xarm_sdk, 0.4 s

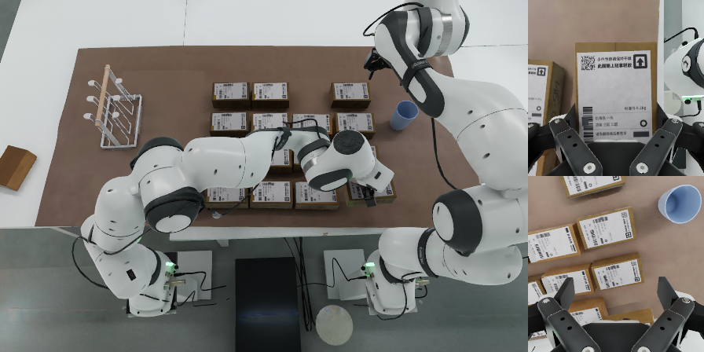R 487 -346 317, 0 1 -100, -24 -97 -1, 88. L 213 -321 123, -3 -39 -92, -100 -5 6, 85. Camera -140 10 1135, 37 1 -93, -1 -100 -1
right.set_servo_cartesian([487.3, -346.5, 317.1, -179.5, 0.2, -14.1])
right.set_gripper_position(850)
left.set_servo_cartesian([212.9, -320.6, 122.6, 176.4, -22.9, -85.9])
left.set_gripper_position(815)

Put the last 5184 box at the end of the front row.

right.set_servo_cartesian([489.6, -347.6, 316.9, -180.1, 0.3, -14.2])
left.set_servo_cartesian([223.9, -317.7, 107.7, 179.7, -19.0, -90.6])
left.set_gripper_position(432)
